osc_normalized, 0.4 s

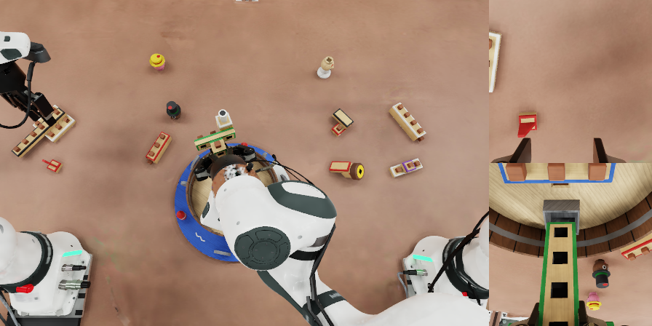R 244 65 222, 65 25 -71, -37 93 -1, 32. L 339 528 191, -29 -9 -95, -35 -92 19, 55. Camera 0 1 849, 32 1 -95, 1 -100 0

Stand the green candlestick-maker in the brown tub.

[0.005, 0.003, 0.006, -0.001, -0.009, -0.002, 1.00, -0.072, 0.199, -0.143, 0.052, 0.180, 0.710, -0.25]
